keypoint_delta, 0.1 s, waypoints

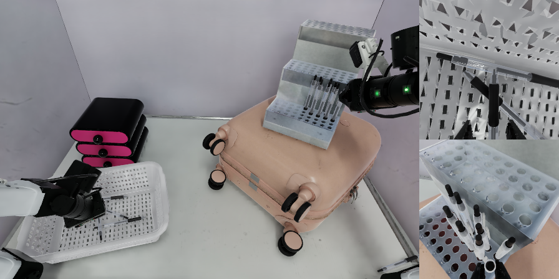R 332 303 514, -15 58 80, 98 0 18, 9. L -328 653 415, -3 90 44, 90 -17 41, 30. Camera 685, 1 65 76, 100 -2 0

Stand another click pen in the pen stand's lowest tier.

R500500500508500502492500498 L501503502507499502499502499
